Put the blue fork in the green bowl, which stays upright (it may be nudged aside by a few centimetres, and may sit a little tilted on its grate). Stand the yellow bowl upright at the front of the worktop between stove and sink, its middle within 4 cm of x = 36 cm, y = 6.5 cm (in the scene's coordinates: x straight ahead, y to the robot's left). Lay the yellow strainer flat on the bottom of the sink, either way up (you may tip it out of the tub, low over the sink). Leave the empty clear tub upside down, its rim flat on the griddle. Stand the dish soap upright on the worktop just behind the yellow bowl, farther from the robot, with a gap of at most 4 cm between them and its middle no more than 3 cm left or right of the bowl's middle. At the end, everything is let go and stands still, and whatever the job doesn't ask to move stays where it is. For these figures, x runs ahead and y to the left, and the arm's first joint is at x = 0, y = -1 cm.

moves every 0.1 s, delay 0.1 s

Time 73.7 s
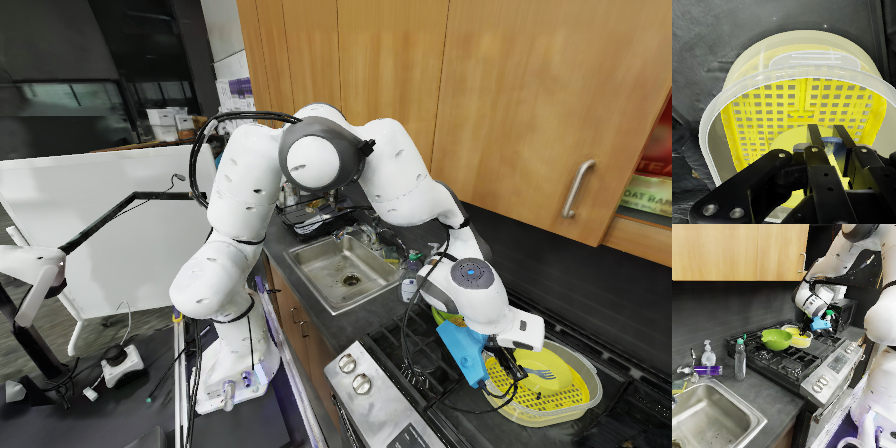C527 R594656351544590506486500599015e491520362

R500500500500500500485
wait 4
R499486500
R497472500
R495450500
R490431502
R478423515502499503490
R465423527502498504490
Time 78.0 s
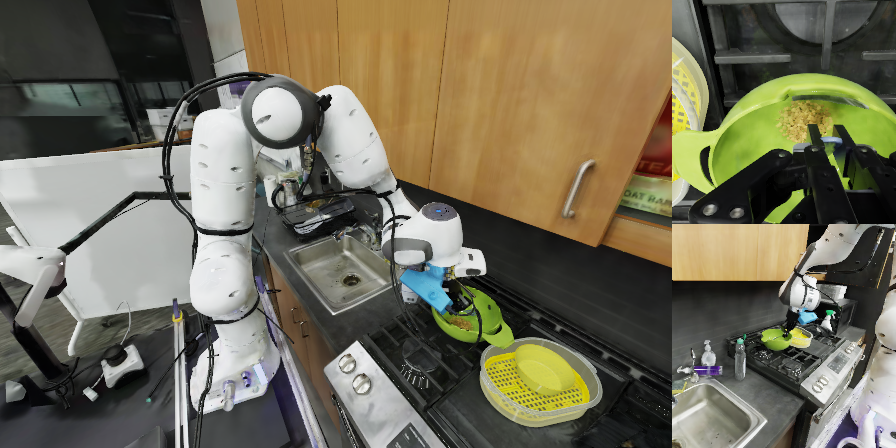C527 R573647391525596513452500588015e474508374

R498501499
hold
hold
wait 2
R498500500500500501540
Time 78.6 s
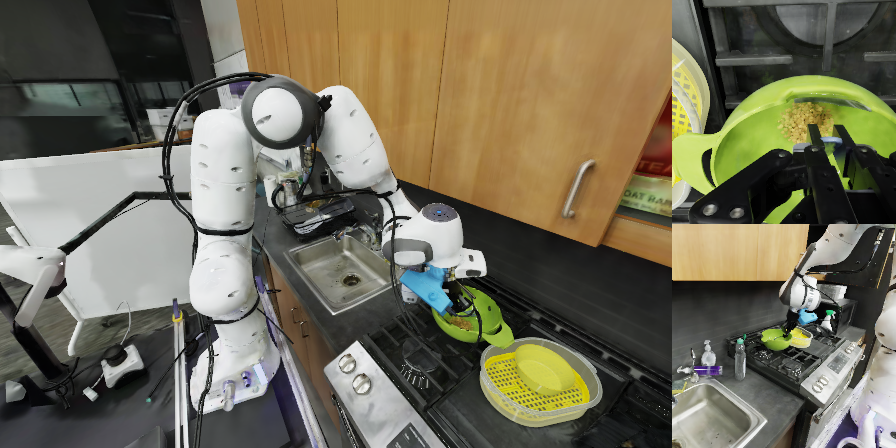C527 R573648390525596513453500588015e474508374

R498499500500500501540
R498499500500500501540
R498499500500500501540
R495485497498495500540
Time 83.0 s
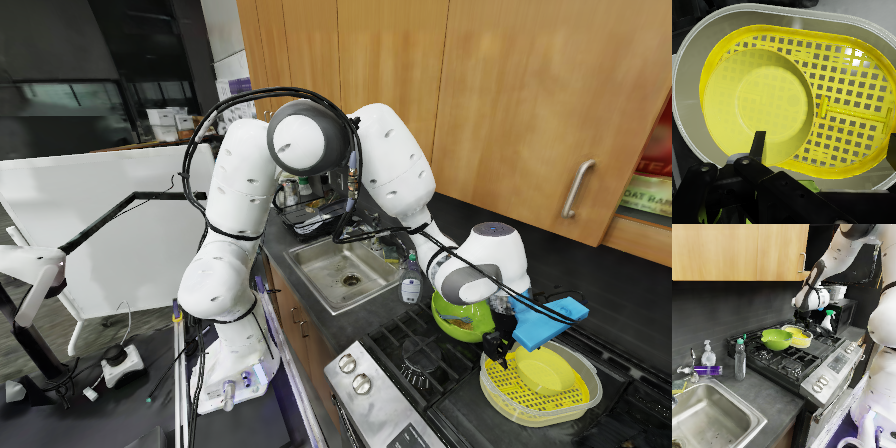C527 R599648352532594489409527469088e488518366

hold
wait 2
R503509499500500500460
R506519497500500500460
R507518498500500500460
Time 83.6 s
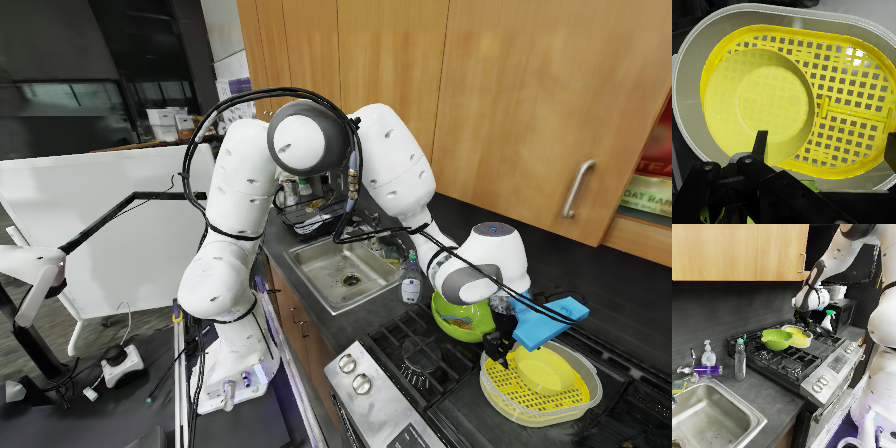C527 R599648352532594489409527469080e489518365

R509522497500500500460
R511521497500500500470
R511520498500500499480
R510516498500500499490
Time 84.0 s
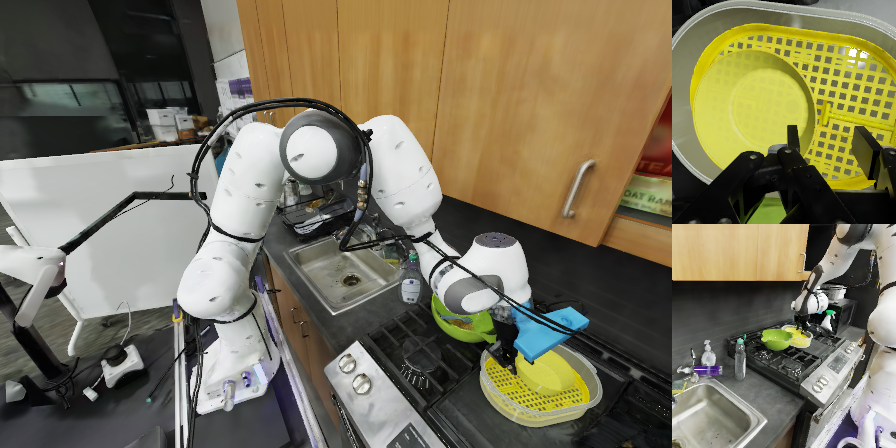C527 R600654351532594489409527469040e493521365

R509514498
R508512499
R507510499
R507509499
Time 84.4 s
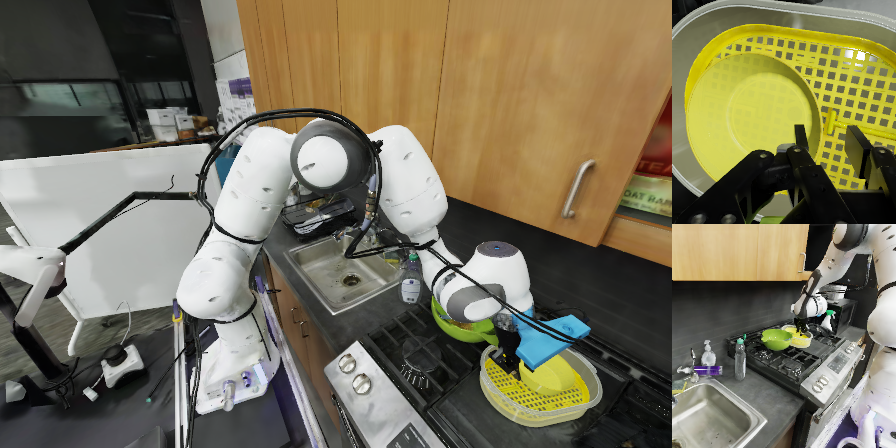C527 R602659350532594489409528469035e496525365

R507509499
R507509499
R505507499
R504504500
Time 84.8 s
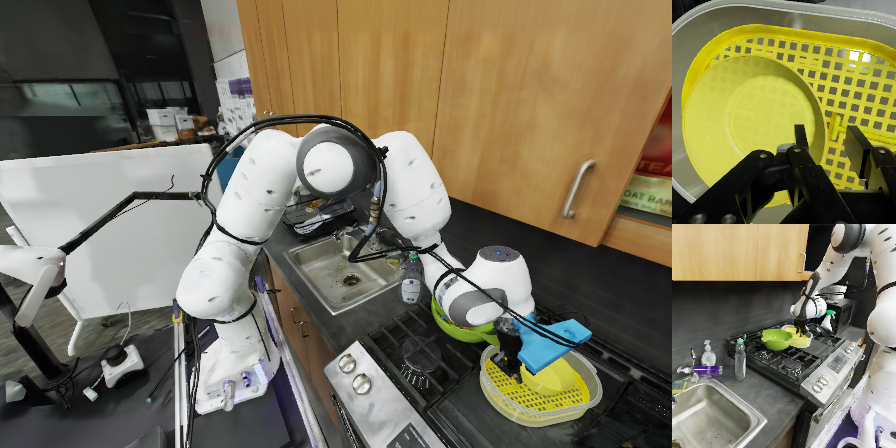C527 R603661350532594489409528469035e498527365

R503502500
R502500501
R502500501
hold
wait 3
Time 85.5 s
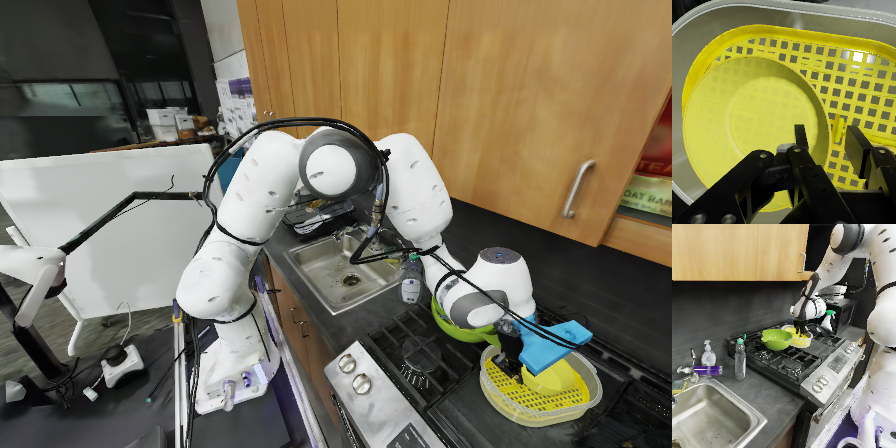C527 R604662350532594489409528469035e498528365

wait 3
R500500500500501500465
R500500500500501500465
R500500500500501500468
R500500500500501500478
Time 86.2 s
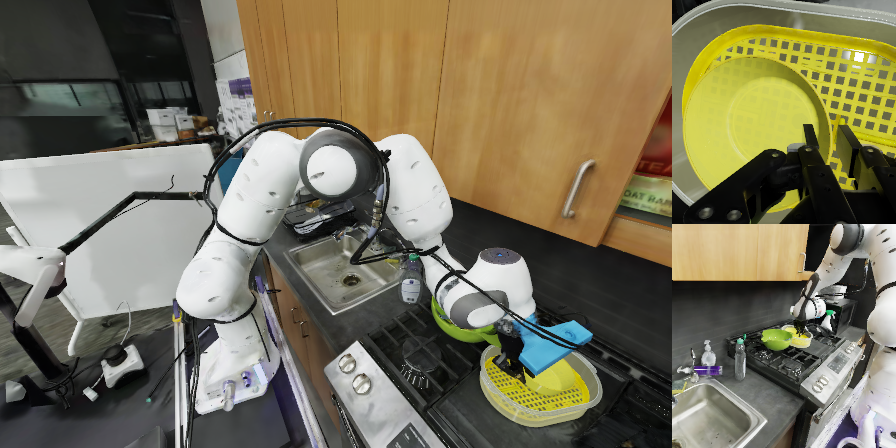C527 R604662350532594489409528469017e498528365

R500500500500501500488
hold
hold
hold
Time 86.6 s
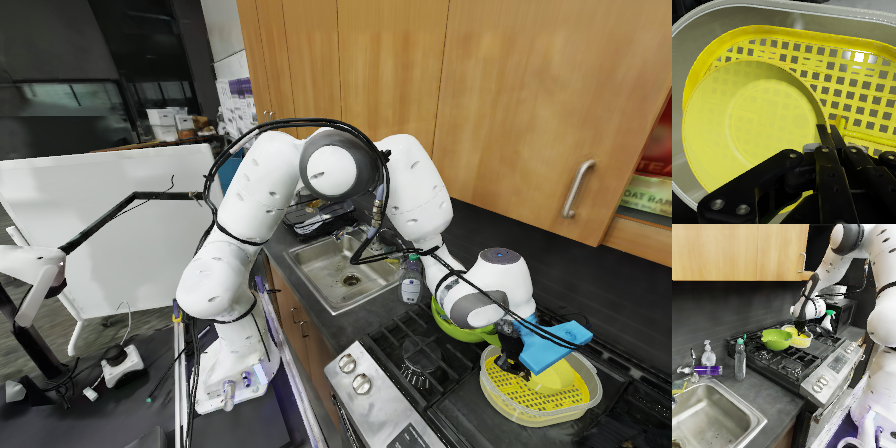C527 R604662350533594489409528469003e498528365

hold
hold
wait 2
R494486497
R489473494
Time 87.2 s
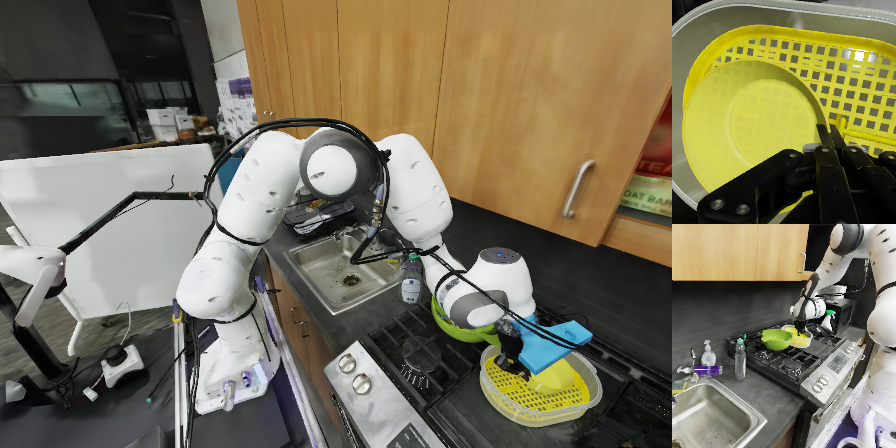C527 R604662350533594489409528470003e498527365

R481452490
R471433487
R458423489500501502497
R459439493
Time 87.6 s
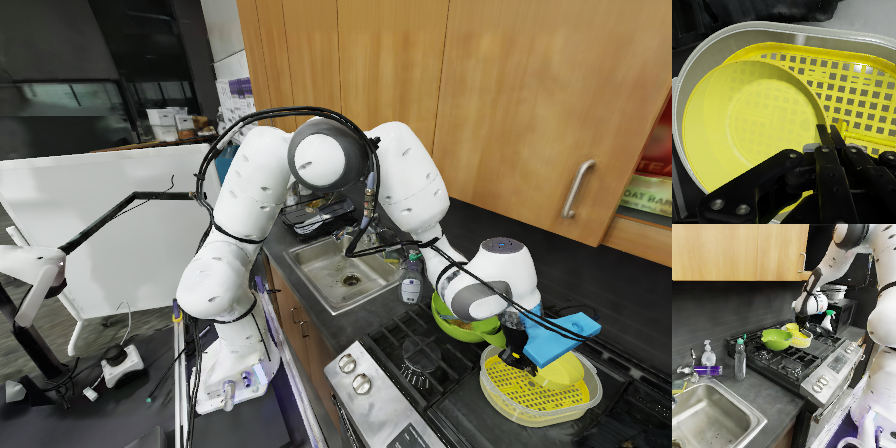C527 R604652347534593488409530471003e493522364

R452440496500501503497
R448457508499504503497
R445467517499508503497
R443475526499511503497
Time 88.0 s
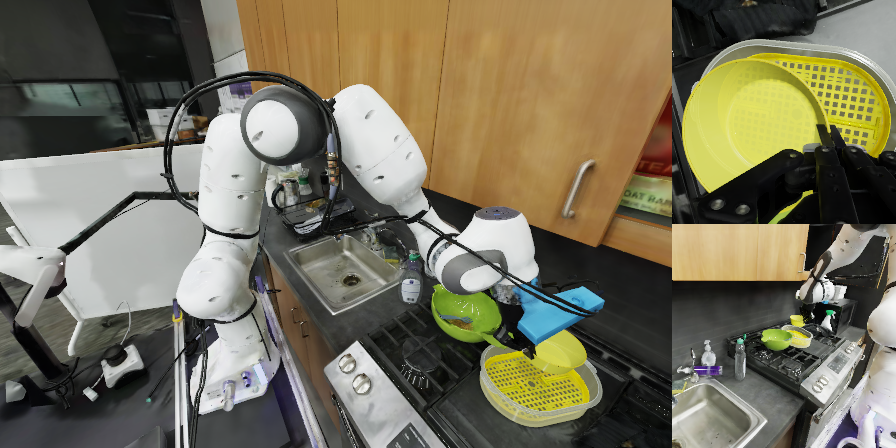C527 R597636347534593487408530475003e480512364

R453483523500509503497
R454487524500510502497
R454490524500513502497
R452491527499515502497
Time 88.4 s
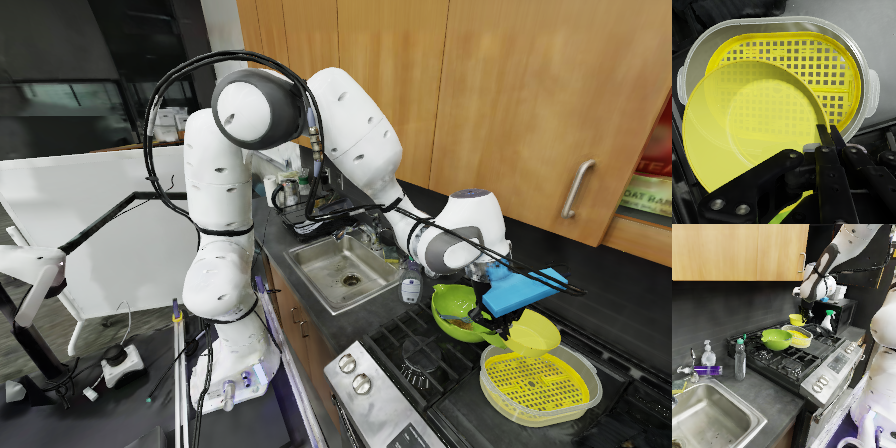C527 R587631355531594484405529486003e471507366

R458492522499511502497
R458491523499512501497
R457490523499513501497
R454490526498515501497
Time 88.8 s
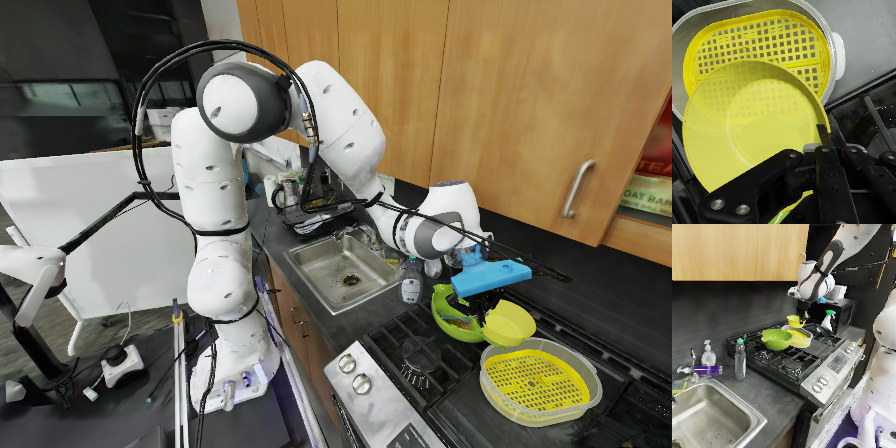C527 R578631364528594481404528500003e465504368

R460491521498511501497
R459491522498511501497
R458492523498512501497
R455493526498514501497
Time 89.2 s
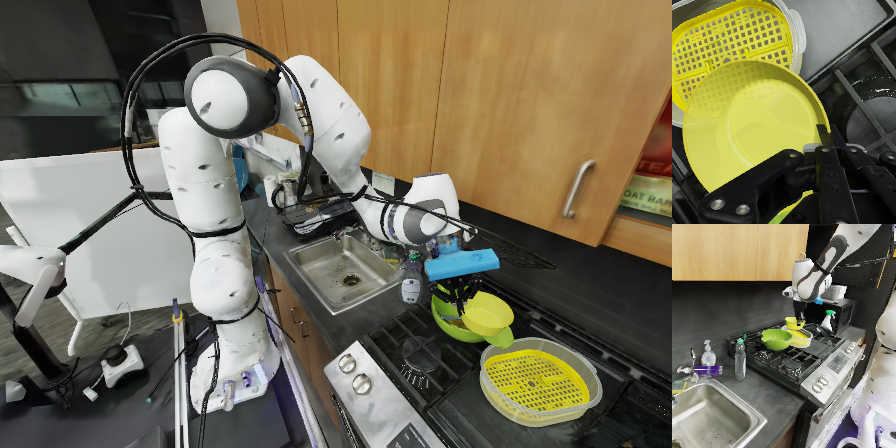C527 R569630373524594477405528513003e460502368

R462493520498511500497
R461495520498511500497
R460496520497512500497
R456498523497513500497
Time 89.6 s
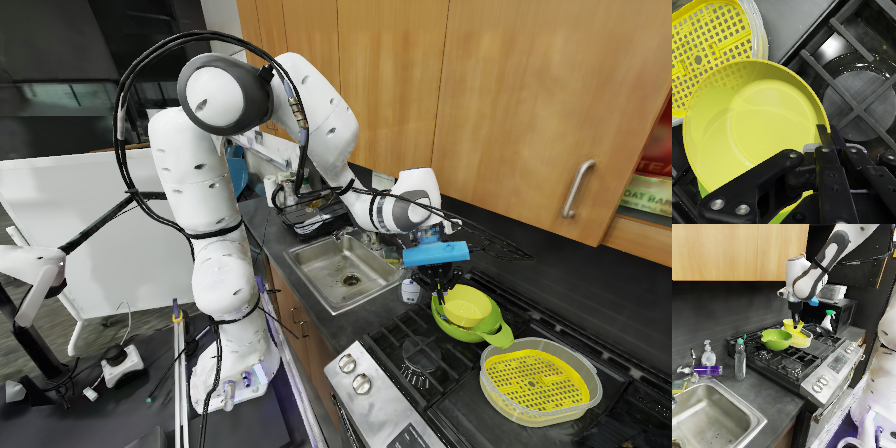C527 R561630382521595475407527527003e456501369

R463497518497510500497
R463498519497510500497
R461500519497511500497
R458502522497512501497
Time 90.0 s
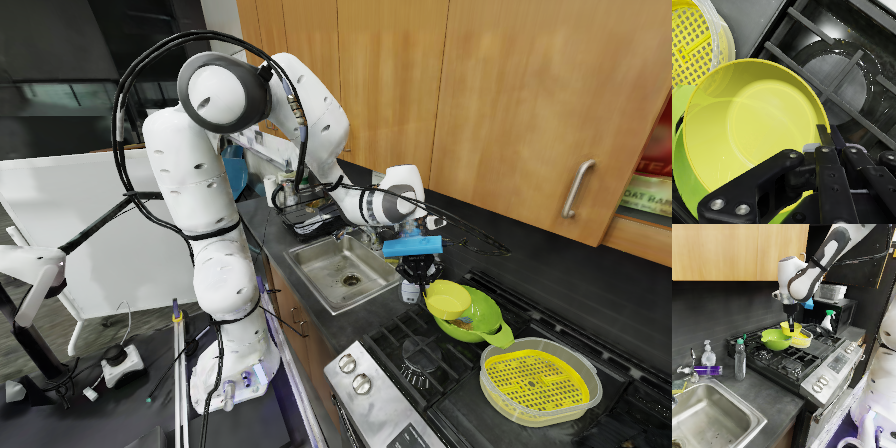C527 R552632391518594472411527537003e453501371

R463501517498510501497
R463503518498510501497
R463504518498511501497
R459507521498512501497
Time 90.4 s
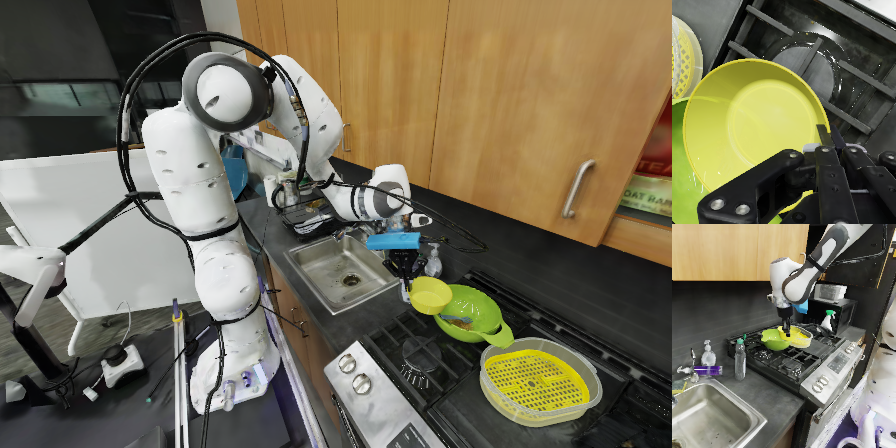C527 R544634399514595471416527547003e452501372

R465505516498509501497
R465508517497509501497
R465510518497510501497
R462513521497511501497
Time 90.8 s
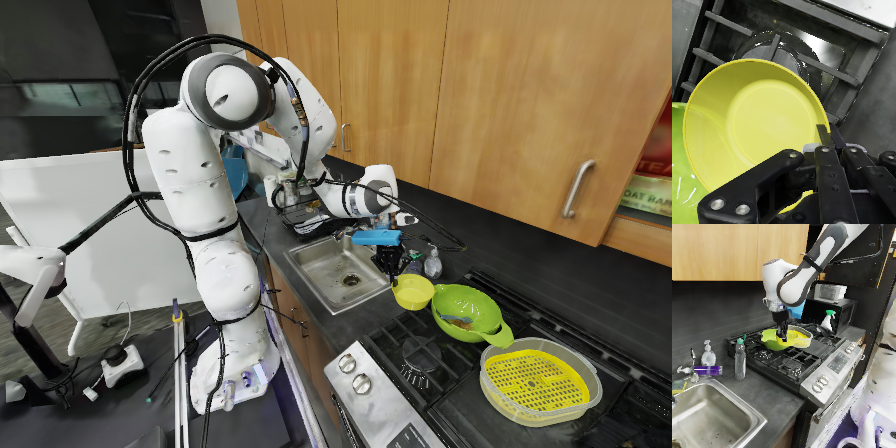C527 R535637408511595470422527556003e452501374

R469511516497509501497
R468512517497509501497
R467512518497510501497
R464513521497512502497
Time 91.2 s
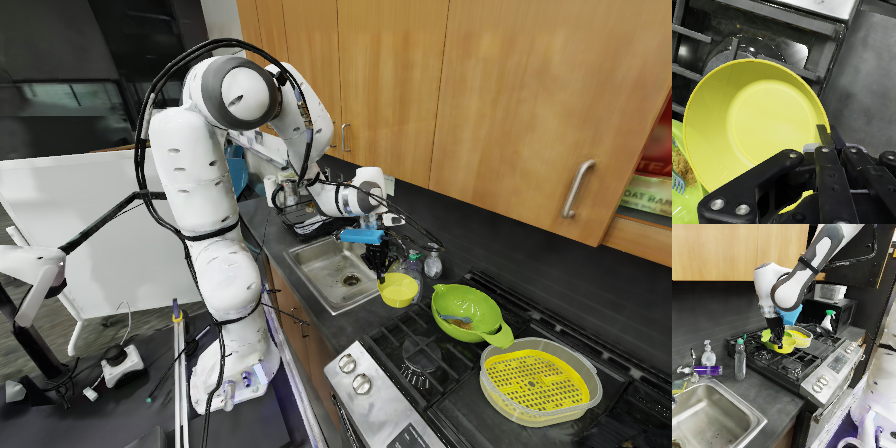C527 R527641416508595469428527564003e453501377

R471510516497509502497
R472512517497509501497
R472514518497510501497
R469516522497511501497
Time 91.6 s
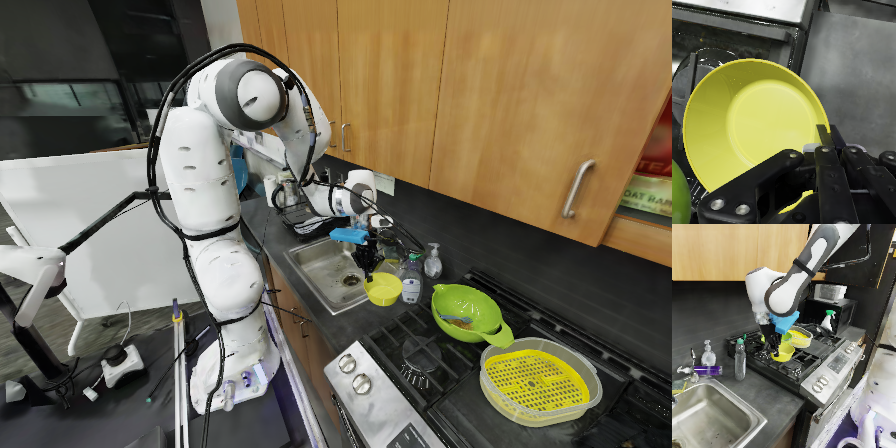C527 R518645423504595469435526572003e454502381

R474513518497508501497
R476519516497508501497
R477524515497508501497
R475531516497509501497
